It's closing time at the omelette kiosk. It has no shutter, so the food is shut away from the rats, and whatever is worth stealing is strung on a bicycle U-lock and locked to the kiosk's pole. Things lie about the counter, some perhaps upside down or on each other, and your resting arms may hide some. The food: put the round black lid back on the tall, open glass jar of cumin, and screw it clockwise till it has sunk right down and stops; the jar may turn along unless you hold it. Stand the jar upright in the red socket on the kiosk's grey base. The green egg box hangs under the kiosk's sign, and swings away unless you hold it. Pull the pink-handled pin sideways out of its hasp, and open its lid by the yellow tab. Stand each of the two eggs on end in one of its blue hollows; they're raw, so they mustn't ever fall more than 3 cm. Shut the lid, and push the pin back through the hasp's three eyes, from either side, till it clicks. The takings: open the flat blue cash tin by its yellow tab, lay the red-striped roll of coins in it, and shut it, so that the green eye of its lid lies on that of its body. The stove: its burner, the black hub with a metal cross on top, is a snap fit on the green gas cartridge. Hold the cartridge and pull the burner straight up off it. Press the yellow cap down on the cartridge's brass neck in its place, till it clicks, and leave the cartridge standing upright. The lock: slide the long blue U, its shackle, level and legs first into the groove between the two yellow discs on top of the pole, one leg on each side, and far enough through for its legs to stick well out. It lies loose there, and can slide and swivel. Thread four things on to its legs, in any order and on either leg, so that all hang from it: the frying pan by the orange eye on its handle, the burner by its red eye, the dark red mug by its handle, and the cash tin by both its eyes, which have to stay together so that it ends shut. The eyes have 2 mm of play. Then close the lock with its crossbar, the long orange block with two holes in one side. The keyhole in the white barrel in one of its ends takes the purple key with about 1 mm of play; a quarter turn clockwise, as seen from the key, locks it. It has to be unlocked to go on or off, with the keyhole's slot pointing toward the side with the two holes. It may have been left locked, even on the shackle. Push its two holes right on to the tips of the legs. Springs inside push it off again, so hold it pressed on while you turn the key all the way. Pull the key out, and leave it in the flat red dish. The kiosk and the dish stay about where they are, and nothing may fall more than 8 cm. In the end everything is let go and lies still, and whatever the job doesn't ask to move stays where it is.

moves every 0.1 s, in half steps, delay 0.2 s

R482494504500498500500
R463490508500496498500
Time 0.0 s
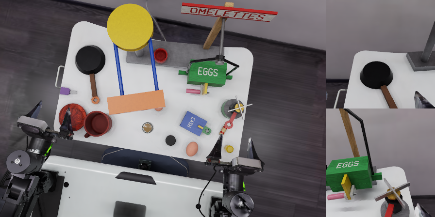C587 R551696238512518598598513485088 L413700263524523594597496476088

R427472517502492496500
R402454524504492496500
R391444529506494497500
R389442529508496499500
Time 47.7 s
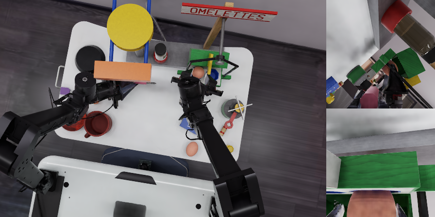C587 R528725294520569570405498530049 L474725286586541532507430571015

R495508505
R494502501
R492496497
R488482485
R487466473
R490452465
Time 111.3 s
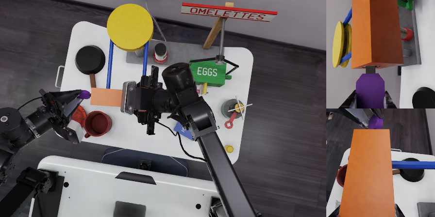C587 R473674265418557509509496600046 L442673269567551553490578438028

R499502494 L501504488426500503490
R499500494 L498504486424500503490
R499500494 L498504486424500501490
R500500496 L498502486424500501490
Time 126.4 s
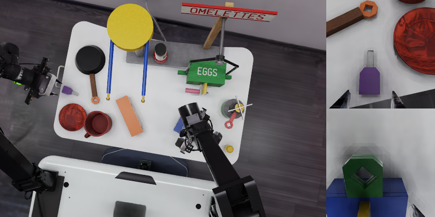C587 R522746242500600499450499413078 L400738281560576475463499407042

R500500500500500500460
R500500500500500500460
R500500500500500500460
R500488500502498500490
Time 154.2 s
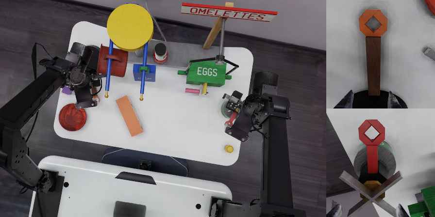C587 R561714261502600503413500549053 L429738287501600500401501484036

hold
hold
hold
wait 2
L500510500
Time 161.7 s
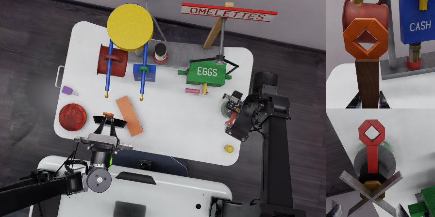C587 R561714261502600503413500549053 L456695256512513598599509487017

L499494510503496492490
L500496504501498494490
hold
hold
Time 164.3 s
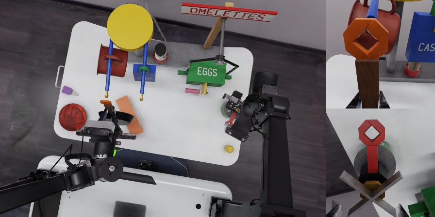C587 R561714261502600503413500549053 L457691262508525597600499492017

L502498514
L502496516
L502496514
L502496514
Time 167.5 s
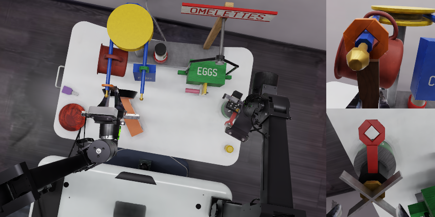C587 R561714261502600503413500549053 L459691277506502600600497494017

L500504502
L500504500
L500504500
L502504500
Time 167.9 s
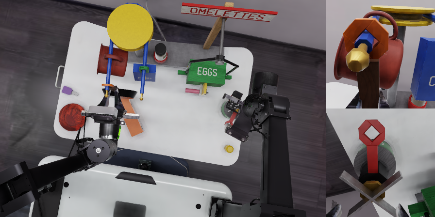C587 R561714261502600503413500549053 L459691277507502600600497493017

L502504500
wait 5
L501502506
L501502512502500502490
L510502513502496502490
L516502512504492500490
L515502506502490502490
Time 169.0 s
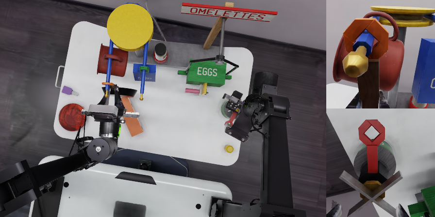C587 R561714261502600503413500549053 L459691279505501600600497495017

L516502498500494502490
L515504494
L515502494500504504490
L515502494500506504514
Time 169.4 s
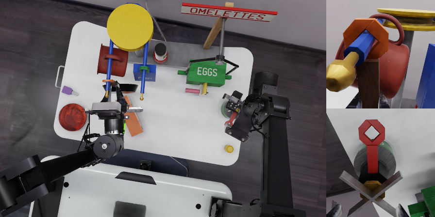C587 R561714261502600503413500549053 L459691280496500600600496504017

L515502494498508504512
L515502494500508502509
L504494498
L500490500503500494500
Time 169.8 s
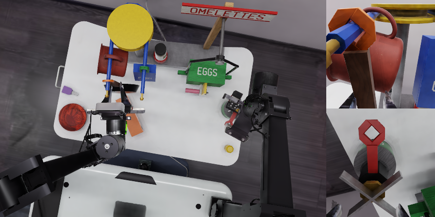C587 R561714261502600503413500549053 L461693280499501600600501501028

L500492500
L501494488
L499496476
L507498457500502498500
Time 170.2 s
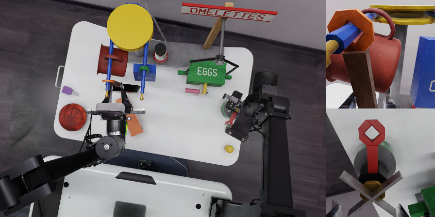C587 R561714261502600503413500549053 L462692279500500600600499500028

L516498446
L551504452500514500540
L574512463502522502540
L598536474503538506540
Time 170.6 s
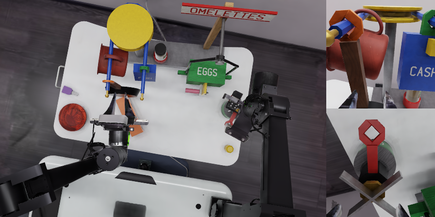C587 R561714261502600503413500549053 L467692270505500600600498495042

L608552479503548506527
L613562483501554506514
L615564480498556502505
L615566480498558502500
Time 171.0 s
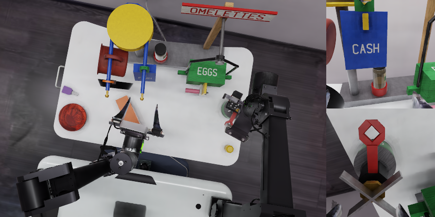C587 R561714261502600503413500549053 L487702265533500594594504467087

L613566483496558502500
L611566481494556503500
L610568479492554503500
L608572473492546503500
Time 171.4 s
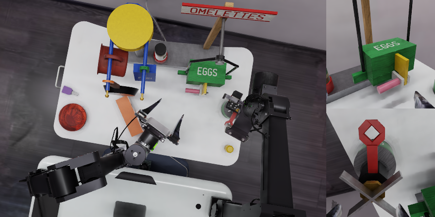C587 R561714261502600503413500549053 L509715262566504575575504434087

L605572469492540503500
L601570468492532503500
L599568466494528503500
L573554473496518502500
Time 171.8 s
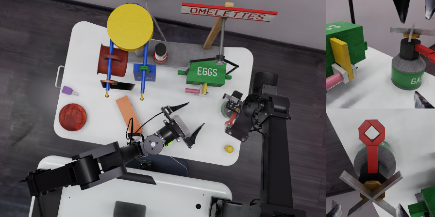C587 R561714261502600503413500549053 L530729256584508554554502416087

L548538482496512502500
L522516495
L504504502
hold
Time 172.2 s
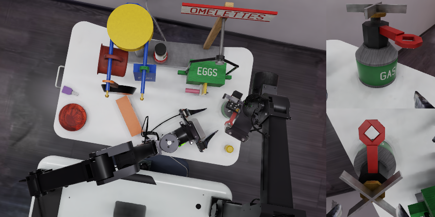C587 R561714261502600503413500549053 L541737252589510545545501411087

hold
hold
L500502504
hold
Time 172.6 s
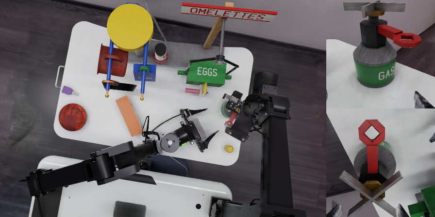C587 R561714261502600503413500549053 L541737252589510545545501411087

hold
hold
hold
hold
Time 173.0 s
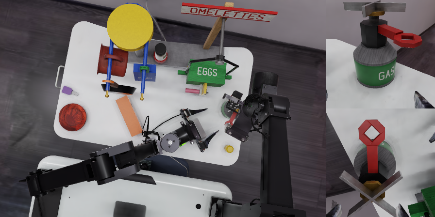C587 R561714261502600503413500549053 L541737252589510545545500411087

hold
hold
hold
hold
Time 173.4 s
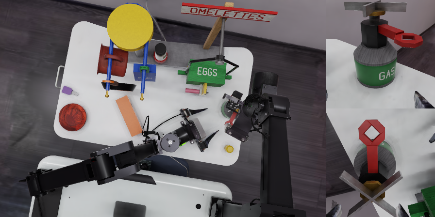C587 R561714261502600503413500549053 L542737252589510545545500411087

hold
hold
hold
hold
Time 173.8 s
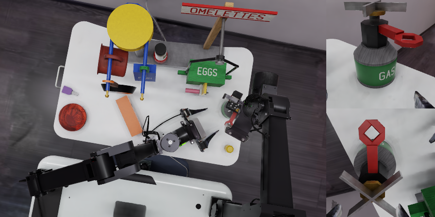C587 R561714261502600503413500549053 L542737252589510545545500411087

hold
hold
hold
hold
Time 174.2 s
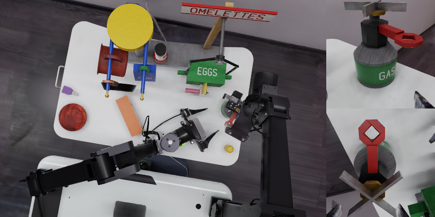C587 R561714261502600503413500549053 L542737252589510545545500411087

hold
hold
hold
hold
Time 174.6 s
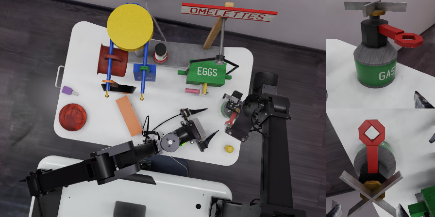C587 R561714261502600503413500549053 L542737252589510545545500411087

hold
hold
hold
hold
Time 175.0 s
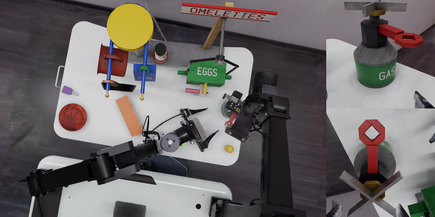C587 R561714261502600503413500549053 L542737252589510545545500411087

hold
hold
hold
hold
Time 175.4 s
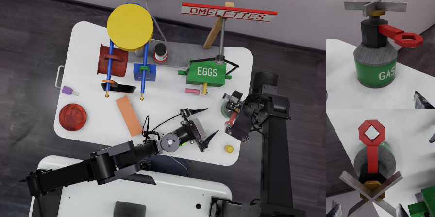C587 R561714261502600503413500549053 L542737252589510545545500411087

hold
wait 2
R500508502
R500516502
R500536504
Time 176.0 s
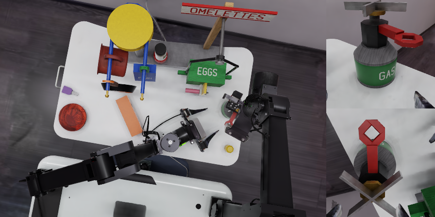C587 R561714261502600503413500549053 L542737252589510545545500411087

R501552506
R501558506
R501556508
R501542508
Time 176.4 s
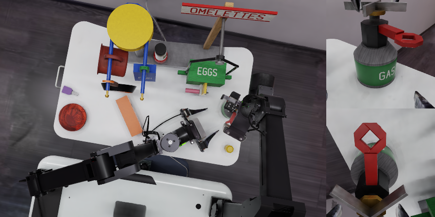C587 R561722261502600502413500549053 L542737252589510545545500411087

R501530508
R501516506
R500508502
R500504500498502500460
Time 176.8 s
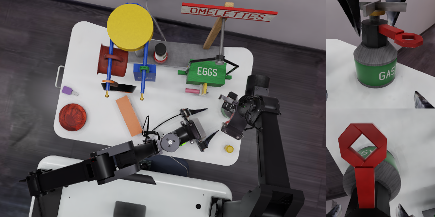C587 R561728262502600503413500549053 L542737252589510545545500411087

R500504500498502500460
R500504500498500500463
R500504500500500500464
R500504500500500500463
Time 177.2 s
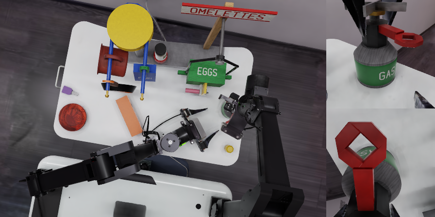C587 R561728262502600503413500549038 L542737252589510545545500411087

hold
R500502500500512500490
R500500500500524502490
R500500500500552502490
R500500500500574502490
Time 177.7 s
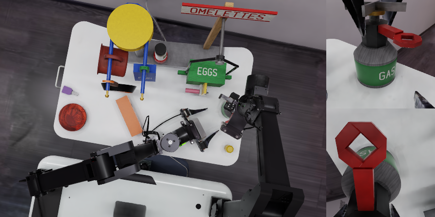C587 R561728262502600503418499558038 L542737252589510545545500411087

R500498500498590500490
R500500498498598502490
R500500496500600502490
R500500496500602502490
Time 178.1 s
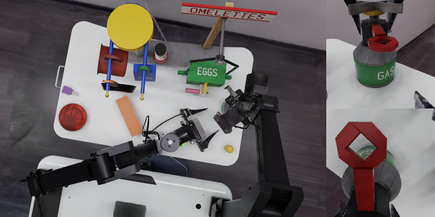C587 R562728262503600502454499589038 L542737252589510545545500411087

R500498496498602502490 L509500505
R498500496498602502490 L517504510
R498500496498598502490 L537510520
R498500496498594502490 L552516528
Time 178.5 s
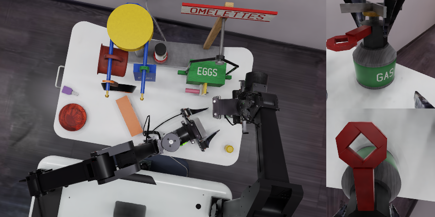C587 R562728262504600500523499597038 L544737254589509545545500411087

R498500496498570502490 L560516531
R498500496498550502490 L560518531
R498500496498526502490 L555516526
R498500496498512502490 L549514522
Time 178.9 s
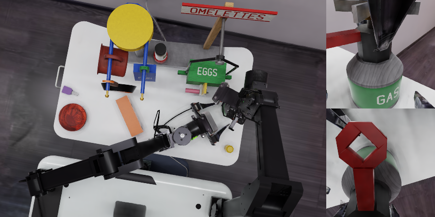C587 R562728262504600498558499582038 L555739260589509546546500411087

R498500496 L534508516
R496500496 L522506512
R496500496 L511504505
R498500496 L504502502
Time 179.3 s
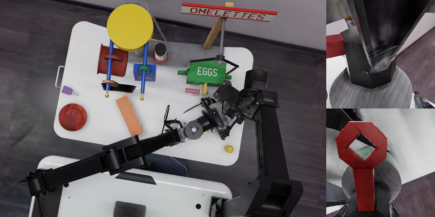C587 R562728262504600498561499579038 L562741263589510545546500411087

R498500496 L502498500500502500460
R496500496 L502496500500502500460
L500496502500500500460
L500496502500500500460
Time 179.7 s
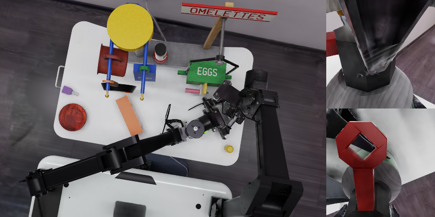C587 R562728262503600498562499578038 L562742263589511544544500410074

L500498502500500500460
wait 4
R498496500
R498492500
R498482498
R498470498
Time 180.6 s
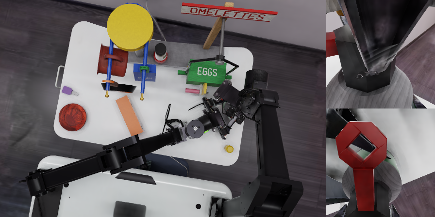C587 R562728262503600498562500578038 L562742263589511544544500410074

R498458498
R498446498
R498454498
R500466502
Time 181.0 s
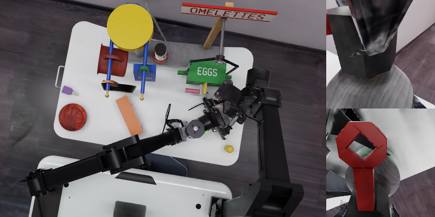C587 R562722261503600496562501578038 L563742263589511543544500410074

R505478509505498495490
R505486511507498495490
R505490511507500495490
R507490511507500495490
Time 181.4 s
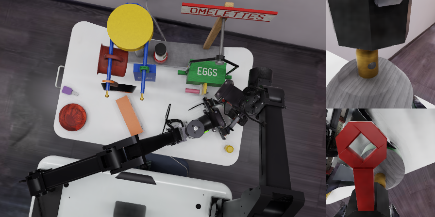C587 R561719260502600495562503578038 L563742263589511543544500410074

R507490511507500495490
R508490513507500495490
R507494509506500497490
R505496505
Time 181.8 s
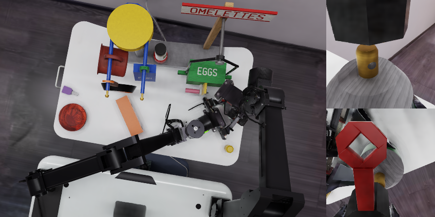C587 R561719260502600496562501578038 L563742263589511544544500410074

R502496504
hold
hold
hold
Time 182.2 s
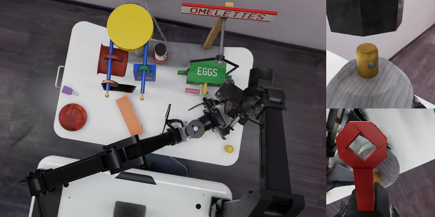C587 R561718261503600498562500579038 L563742263589511544544500410074

L500498500500500500515
L500498500500500500515
L500498500500500500512
L503496494
L505496491
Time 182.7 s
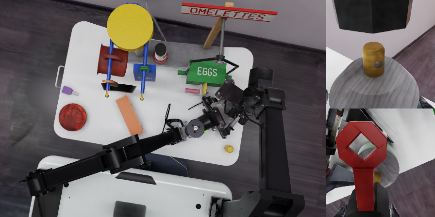C587 R562718261503600498562500578038 L562742264588511546546500411087

L505498491
L503498494
L493496489
L480496484
L457488475
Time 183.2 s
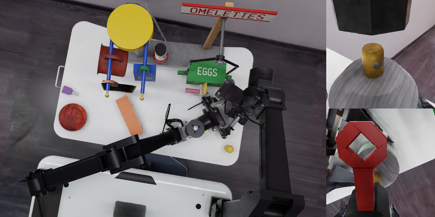C587 R562718261503600498562500578038 L561742263589512545545500411087

L438482469
L421468475504498502460
L410460484507496505460
L397450498511496511469
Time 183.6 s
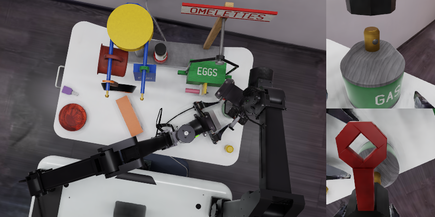C587 R562718261503600498562500578038 L550741257589515544544501410073

L388450509514494516488
R488496499505500493490 L387448513514496520500
R476492499511500487490 L385452514513496523500
R445484496526502479490 L384464510511498527500
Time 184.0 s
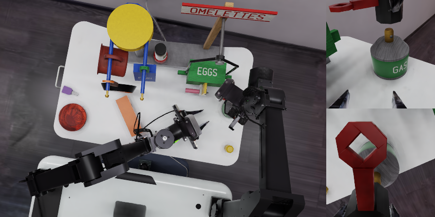C587 R561718261504600499562498578038 L528730257586521547546511412043

R427478495537506471490 L384476506512498531500
R415470498549510474490 L378494508512498535500
R415470500556514477490 L374508511512500535500
R415468500561518485490 L370518511510502535500
